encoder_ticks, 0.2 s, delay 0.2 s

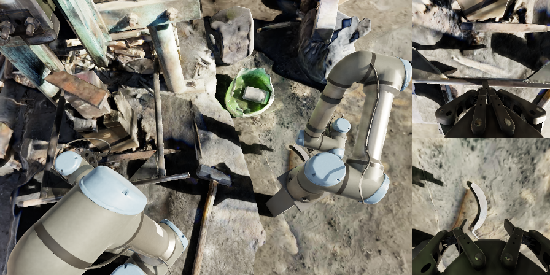R joints -137 -163 -131 24 90 -32, 141 -706 124, 0 0 -100, -27 -96 0, 87. L joints -69 -100 -139 -32 90 40, 398 374 446, 0 0 -100, -33 -94 0, 0. Camera -48 129 1520, 37 -21 -91, -49 -87 0
492,192,563,2319,3077,1683,87,1264,914,472,1687,3073,2502,0

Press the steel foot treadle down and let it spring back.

492,192,563,2319,3076,1683,88,1265,828,449,1795,3072,2502,0
